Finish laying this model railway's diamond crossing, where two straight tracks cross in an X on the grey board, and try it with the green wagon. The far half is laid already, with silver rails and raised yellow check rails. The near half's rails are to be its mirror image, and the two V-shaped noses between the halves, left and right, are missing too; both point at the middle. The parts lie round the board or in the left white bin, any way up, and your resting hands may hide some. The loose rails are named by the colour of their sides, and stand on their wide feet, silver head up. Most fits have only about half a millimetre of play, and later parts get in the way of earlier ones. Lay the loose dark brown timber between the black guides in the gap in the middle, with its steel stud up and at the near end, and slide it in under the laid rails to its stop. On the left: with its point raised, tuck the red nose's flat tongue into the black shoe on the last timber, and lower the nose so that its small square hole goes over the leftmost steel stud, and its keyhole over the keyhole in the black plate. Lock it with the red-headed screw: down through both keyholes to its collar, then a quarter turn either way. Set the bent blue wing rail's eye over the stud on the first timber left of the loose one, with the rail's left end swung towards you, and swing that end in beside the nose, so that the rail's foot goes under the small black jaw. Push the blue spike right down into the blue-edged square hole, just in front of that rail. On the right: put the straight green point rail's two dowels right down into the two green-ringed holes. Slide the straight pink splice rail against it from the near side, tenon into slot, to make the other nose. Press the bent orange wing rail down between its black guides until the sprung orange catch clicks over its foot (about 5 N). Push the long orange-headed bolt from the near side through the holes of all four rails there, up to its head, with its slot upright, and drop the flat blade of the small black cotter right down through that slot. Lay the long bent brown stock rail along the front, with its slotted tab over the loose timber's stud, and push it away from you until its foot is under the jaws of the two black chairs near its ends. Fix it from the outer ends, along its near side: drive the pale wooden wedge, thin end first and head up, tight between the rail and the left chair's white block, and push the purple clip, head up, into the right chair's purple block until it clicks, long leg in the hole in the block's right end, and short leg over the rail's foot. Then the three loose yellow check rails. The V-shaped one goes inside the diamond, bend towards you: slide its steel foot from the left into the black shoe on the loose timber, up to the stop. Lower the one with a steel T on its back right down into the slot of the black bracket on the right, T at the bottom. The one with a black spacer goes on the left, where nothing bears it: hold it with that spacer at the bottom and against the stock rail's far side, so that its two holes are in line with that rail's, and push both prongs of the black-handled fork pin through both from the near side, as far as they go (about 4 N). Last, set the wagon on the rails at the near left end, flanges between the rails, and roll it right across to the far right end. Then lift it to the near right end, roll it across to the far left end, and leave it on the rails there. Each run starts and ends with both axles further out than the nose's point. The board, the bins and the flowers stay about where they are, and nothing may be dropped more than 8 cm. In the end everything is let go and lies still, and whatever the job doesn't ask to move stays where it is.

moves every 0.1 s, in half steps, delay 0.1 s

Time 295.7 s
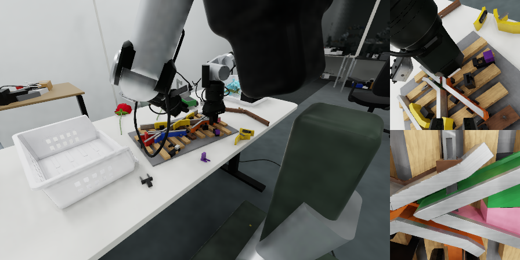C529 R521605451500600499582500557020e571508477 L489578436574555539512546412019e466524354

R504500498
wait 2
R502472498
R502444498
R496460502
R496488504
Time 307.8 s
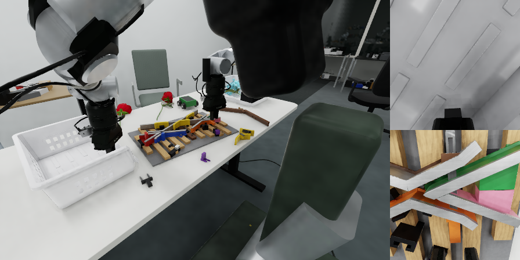C529 R522598450500600499582500557020e572505480 L418603388496600501514500599013e443505337

hold
hold
L498500496
hold
hold
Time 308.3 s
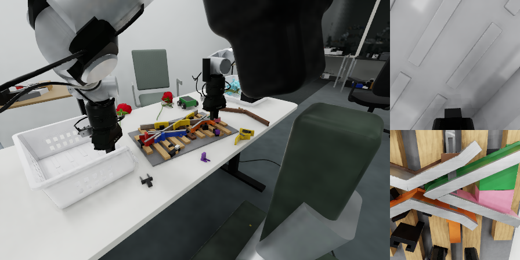C529 R522598450500600499582500557020e573505480 L418603387496600501514500599013e443504336

hold
R498488506494506498500 L508484506502508502490
R494478512488512498500 L518466514506516504490
R489466524486516498500 L535452525510526506490
R491460530484518496500 L545446531512532508490
R487454534484520498500 L555448537514536510490
R487452536484520498500 L559454537514536510490
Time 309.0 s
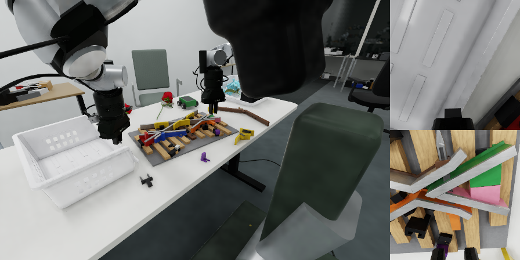C529 R520590454502599485588505547020e574500483 L426592394492599510534493594013e441500331

R491466528490514498500 L547470527510526506490
R495478522494508498500 L528482519506516504490
R498484512494506498500 L520488516504512502490
R496484514496506498500 L522488515504512502490
R496484512494506498500 L522486515506512504490
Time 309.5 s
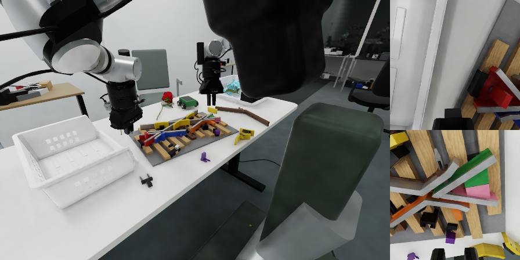C529 R519583459502597476593507537020e576496486 L435586400490598519551489585013e441498328

R496482514494508500500 L522486515506512504490
R498488512 L516492510502508502490
R498490510498504500500 L516492512502508502490
R498486508494504498500 L520490516504510502490
R496484514494506498500 L524488519506512502490
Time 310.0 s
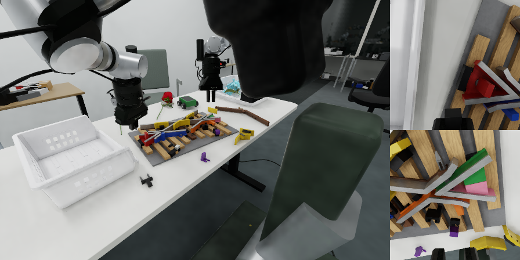C529 R518579461501596472594508532020e577494487 L439583402489597523558487580013e441498327

R494484514496506498500 L524490519506512504490e508512498
R496482512496506498500 L526490519506512502490e508512500
R496482512494506500500 L528490517506512502490
R498488512496506500500 L518490514504510502490
R498488512496506498500 L522494513502510500490
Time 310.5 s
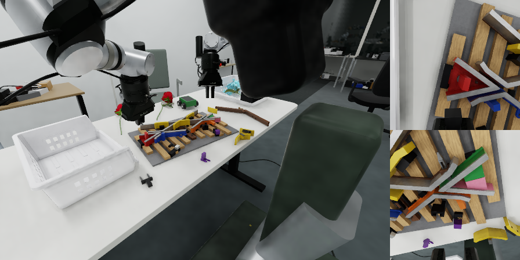C529 R517575463500594467596509527020e577492488 L445580407489595529566486573013e442500327

R496486510494506498500 L522492517504510502490
R494484512496506500500 L527490521506512504490
R496484512496506500500 L526490519506512504490
R496484512494506498500 L526490519506512502490
R496484514494506498500 L526490517504512502490
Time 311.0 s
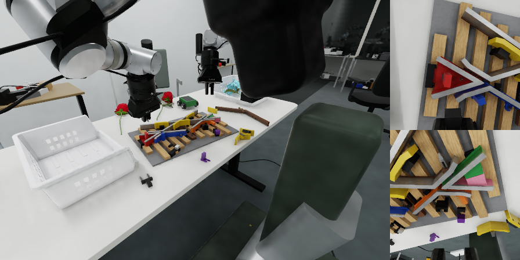C529 R516571466500593462597509522020e577490489 L450578410490594533573485567013e443501328

R496486510496504500500 L520492516504510502490
R498486510496506500500 L520492518504510502490
R498486510494506498500 L524492519506510502490
R496486512494506498500 L529492521506512502490
R494484510496506500500 L528492519506512502490
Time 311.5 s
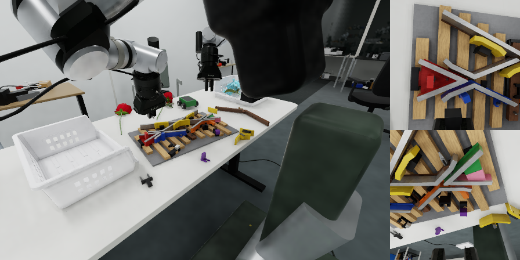C529 R515567468499591458598509516020e577489489 L455576414491592537579484559013e443502330

R494484510494506500500 L527490521506512504490
R496484512494506498500 L526490519504512504490
R496488510496506498500 L522494515504510502490
R496486508496506500500 L522494517504510502490
R496486508494506500500 L524494519506512502490
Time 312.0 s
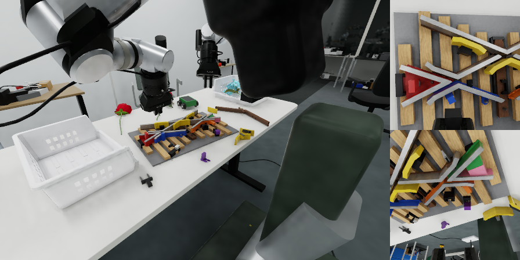C529 R514563470497588454599509511020e577488490 L461574418492591541584485551013e444504332

R496486512494506498500 L529492521506514502490e512516506
R496484510494506498500 L526492519506512502490e512516506
R494484508494506500500 L528492519506510502490
R494484508494506500500 L528494519506512502490
R498490508 L522496515504510502490
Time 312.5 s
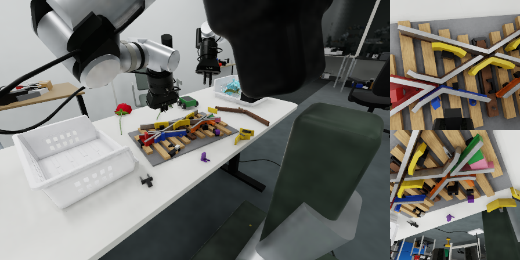C529 R513559472495586449599509505020e576487490 L467573422494589546590485542013e446507334

R496490508496504500500 L520494516504510502490
R496488508494506498500 L524494517504512502490
R494486510494508498500 L527494521506512502490
R494486506494506500500 L529494521506512504490
R494486506494506500500 L528496519506512504490
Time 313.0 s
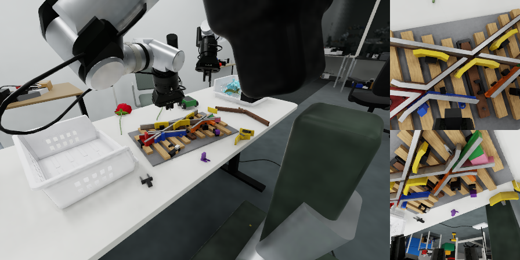C529 R513556474493583445600508500020e576486490 L472572426496587549593486533013e446509336

R496486508494506498500 L528496519506514502490
R498490506 L518496514504508500490
R496492502496504500500 L516496514504508502490
R494490504494506500500 L522498517506512504490
R494490506492508498500 L529498521506514502490
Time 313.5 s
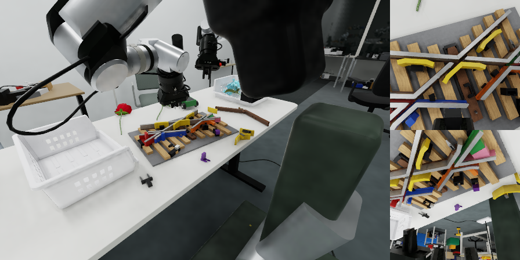C529 R512553476492581442600507495020e575486491 L477571429499585553596487524013e447510339

R494488504492508498500 L529498521506512502490
R494488504494506500500 L529496521506512504490e512514512
R496490504494506500500 L526496517506512502490
R496492504494506498500 L524500515506512502490
R496492504494508498500 L524502517506514504490
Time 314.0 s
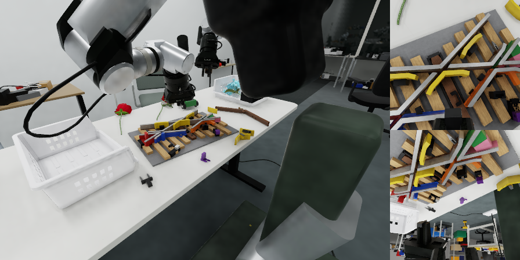C529 R511550477489578438599505489020e575486491 L483571433502582557599489513013e449512342

R492490502492508500500 L528500519506514504490
R494490502492508498500 L529500521506514502490
R496492502492506498500 L529500521506514502490
R496494502494504500500 L520500516504510502490
R496496500494506500500 L520502514504512502490
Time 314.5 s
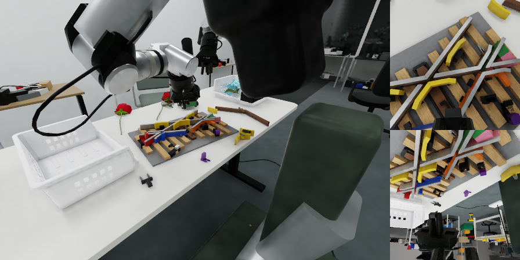C529 R510548478486574434598503482020e574486491 L489571438507580560600491501013e450514345

R494496498494506498500 L524504517506514504490
R496498498492508498500 L528506519508514504490e512512510
R494496496492508500500 L528506519508516504490
R496498498492506498500 L526506515506514502490
R496508490496504498500 L522508515506514504490
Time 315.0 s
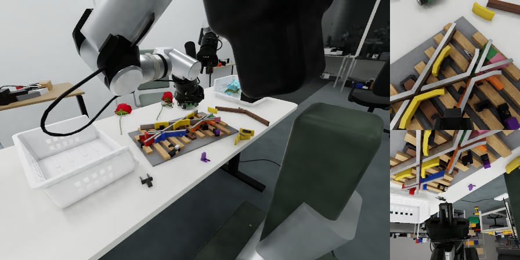C529 R509546478482570431597501476020e574487490 L494573441511577563599495488013e452515348

R494516480 L522512515506514504490
R495522476 L522514515506514504490
R495524476 L522514515506516504490
R495522476 L522514515506516504490
R498516482 L516508512504510502490
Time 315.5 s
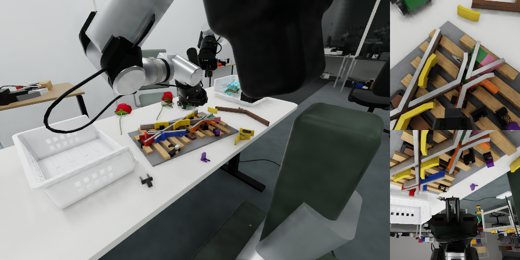C529 R507550474481570431597501475020e574489489 L499577445517574565597499476013e453516351

R498516482 L508502506
R494520480 L504498502
R493522476 L504498502
R495522474 L504498502
R495522474 L504498502
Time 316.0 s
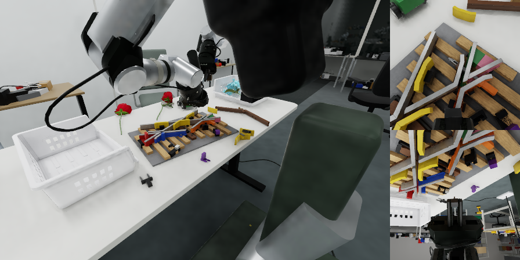C529 R506555470481570431597501475020e574491488 L500578446518574565596500473013e453516352

R498516482 L504500502
R498516482
R496520480
R495522476
R495520478
